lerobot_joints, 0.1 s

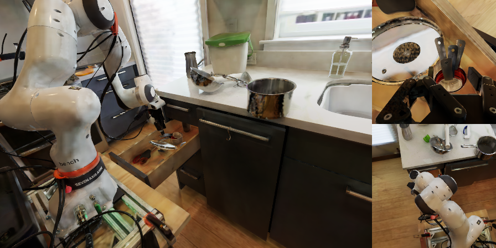R joints 35 36 -11 -129 -13 166 89, 491 199 -204, 10 -13 -99, 77 64 -1, 58. Camera -87 -569 366, 62 61 -50, 64 -76 -13
{"j1.pos": 34.7, "j2.pos": 35.7, "j3.pos": -10.7, "j4.pos": -128.6, "j5.pos": -13.4, "j6.pos": 166.1, "j7.pos": 89.0, "grip.pos": 68}

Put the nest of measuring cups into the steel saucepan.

{"j1.pos": 35.6, "j2.pos": 37.2, "j3.pos": -11.3, "j4.pos": -126.6, "j5.pos": -13.2, "j6.pos": 165.5, "j7.pos": 90.2, "grip.pos": 68}
